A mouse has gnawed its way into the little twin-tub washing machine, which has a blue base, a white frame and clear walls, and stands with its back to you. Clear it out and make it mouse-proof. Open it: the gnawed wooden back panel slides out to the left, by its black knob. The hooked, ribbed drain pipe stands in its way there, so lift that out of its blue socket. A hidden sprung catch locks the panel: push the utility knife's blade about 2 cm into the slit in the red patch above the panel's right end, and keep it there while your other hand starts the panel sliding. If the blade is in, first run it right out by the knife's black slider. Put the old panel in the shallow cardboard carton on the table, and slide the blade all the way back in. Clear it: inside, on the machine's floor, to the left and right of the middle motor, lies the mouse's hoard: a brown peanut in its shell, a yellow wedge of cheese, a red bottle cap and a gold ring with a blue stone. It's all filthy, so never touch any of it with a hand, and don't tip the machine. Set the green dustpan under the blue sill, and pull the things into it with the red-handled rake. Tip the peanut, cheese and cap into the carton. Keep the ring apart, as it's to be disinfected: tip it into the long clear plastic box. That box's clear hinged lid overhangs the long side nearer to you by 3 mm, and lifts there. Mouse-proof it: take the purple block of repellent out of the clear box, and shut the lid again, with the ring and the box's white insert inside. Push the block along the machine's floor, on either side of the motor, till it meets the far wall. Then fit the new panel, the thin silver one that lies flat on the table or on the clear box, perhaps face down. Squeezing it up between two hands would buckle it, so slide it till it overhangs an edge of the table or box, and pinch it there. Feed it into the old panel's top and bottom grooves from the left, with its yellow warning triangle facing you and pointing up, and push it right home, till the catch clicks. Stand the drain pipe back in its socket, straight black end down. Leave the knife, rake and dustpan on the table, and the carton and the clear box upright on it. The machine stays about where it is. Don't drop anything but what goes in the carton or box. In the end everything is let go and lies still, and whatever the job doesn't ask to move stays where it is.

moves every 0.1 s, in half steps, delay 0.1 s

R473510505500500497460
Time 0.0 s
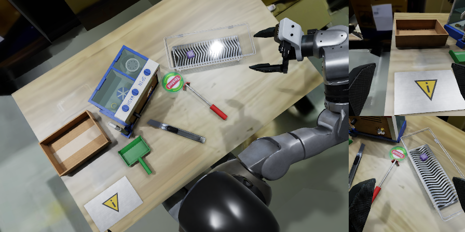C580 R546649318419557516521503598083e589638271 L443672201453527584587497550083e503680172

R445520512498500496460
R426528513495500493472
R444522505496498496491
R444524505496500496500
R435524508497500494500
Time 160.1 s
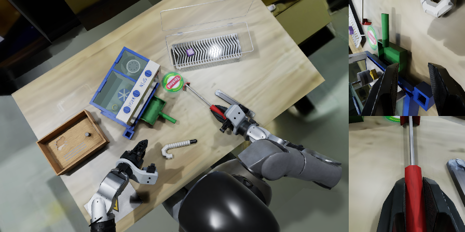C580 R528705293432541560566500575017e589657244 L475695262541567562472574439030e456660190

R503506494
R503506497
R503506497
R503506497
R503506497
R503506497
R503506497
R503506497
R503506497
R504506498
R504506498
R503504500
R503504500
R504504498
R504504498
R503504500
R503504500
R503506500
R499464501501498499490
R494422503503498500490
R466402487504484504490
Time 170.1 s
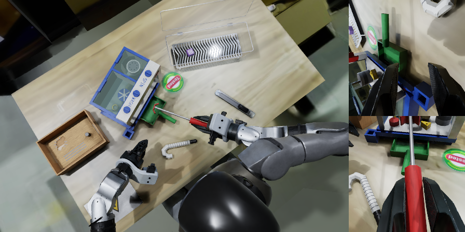C580 R509686279415541533535499594017e591647263 L475695262541567562472574439030e456660190

R490482496500498508490
R491484495502498507490
R493486496
R493486496
R493486496
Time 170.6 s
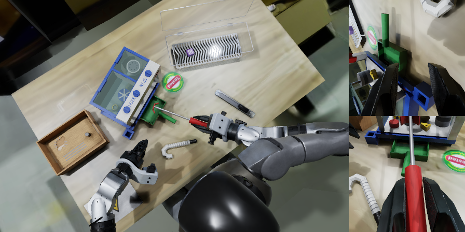C580 R509685279414540533535499594017e591647263 L475695262541567562472574439030e456660190

R493486496
R493486496
R493486496
R493486496
R493486496
R493488496
R493490496
R493490496
R494490495
R494490495
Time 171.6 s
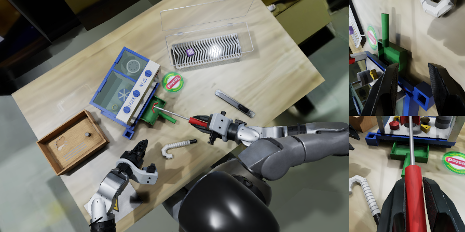C580 R509685279414539533535499594017e591648264 L475695262541567562472574439030e456660190

R494490495
R494490495
R494490497
R474502490497490506490
R455514483499482507490
R451538482499480501490
R464568489498482490490
R486566501499490486490
R503550506499498486490
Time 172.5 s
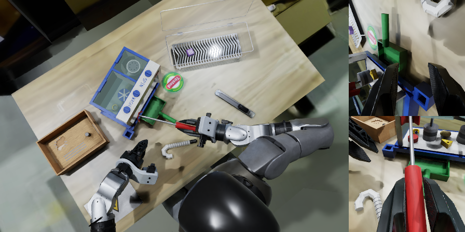C580 R498685275407531521522501597017e586658268 L475695262541567562472574439030e456660190

R485526522499502480490
R459508536499502475490
R456504536495502473490
R470516521493504472490
R472520512492502476490
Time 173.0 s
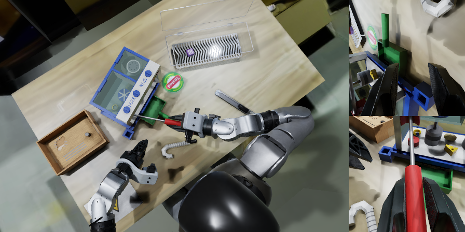C580 R490685279410539519520498598017e577664277 L475695262541567562472574439030e456660190

R457518520495508482490e425524545
R445520528494514486490e414530537
R461522527494514489490
R487524526497512489490
R501544525498510490490
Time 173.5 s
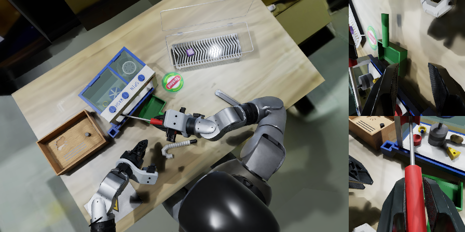C580 R480684279413545519522500598017e563670284 L475695262541567562472574439030e456660190

R500558524500508494490
R498548526501508496490
R497526527504506496490
R514514521503504497490
R530514514503502497490
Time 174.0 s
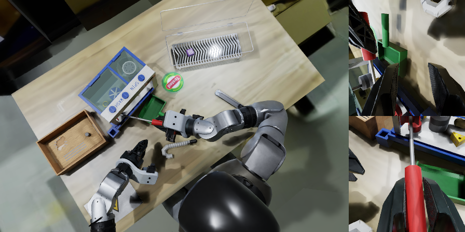C580 R481691279414548519523502597017e565671281 L475695262541567562472574439030e456660190

R539514517504504501490
R533506520507506507490
R532508524509510508490
R534508526509510508490
R535508524509510508490
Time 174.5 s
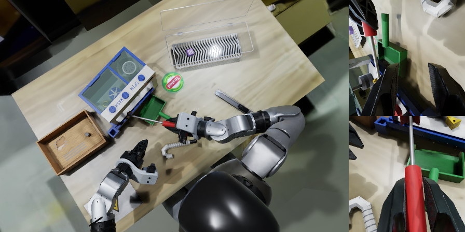C580 R490693278413546521525503597017e575667277 L475695262541567562472574439030e456660190

R535512524507508507490
R536514525509508505490
R539518525509508505490
R543508521509508505490
R545498517509508505490e526462489
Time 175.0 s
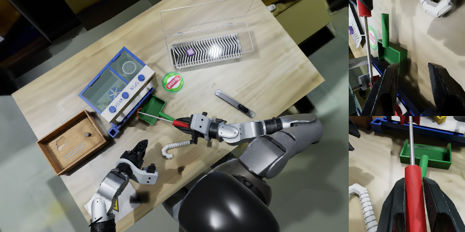C580 R498694279411539525529503596017e583661271 L475695262541567562472574439030e456660190

R544488538507520501490e521460495
R544484562507532498490
R531492555506526497490
R517502535503514497490
R486502533500506489490
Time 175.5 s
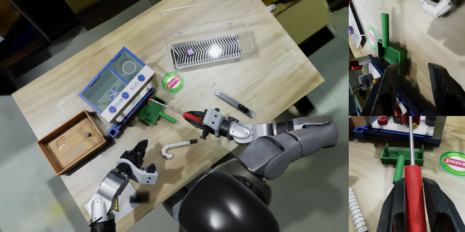C580 R505689284414535538541501591017e586655269 L475695262541567562472574439030e456660190

R463498540496504480490
R449496540493506475490
R453504539490512472490
R456514539492514476490
R456522539494516480490
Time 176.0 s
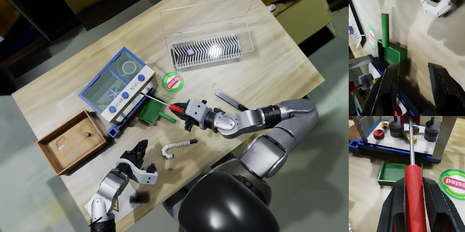C580 R493683290417541539542500591017e578659280 L475695262541567562472574439030e456660190

R477528533495514485490
R494526530498512487490
R508544527498508490490
R504556525500508494490
R503546530503508497490
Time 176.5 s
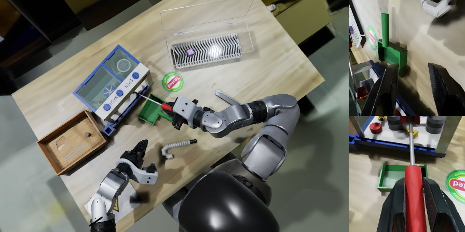C580 R488688291421548539545502589017e570665284 L475695262541567562472574439030e456660190

R503526530506508497490
R518516519506504497490
R531516507506500497490
R537514499507496501490
R532512494509494505490
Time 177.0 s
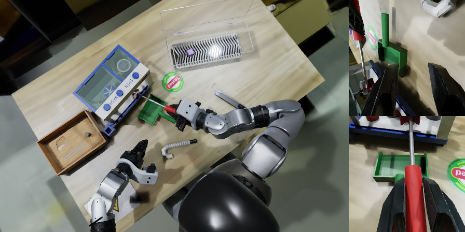C580 R492692289421548538545503590017e574665280 L475695262541567562472574439030e456660190

R527508495510494509490
R527510492512492508490
R528514493510490507490
R527520497510492504490
R523518502509494502490
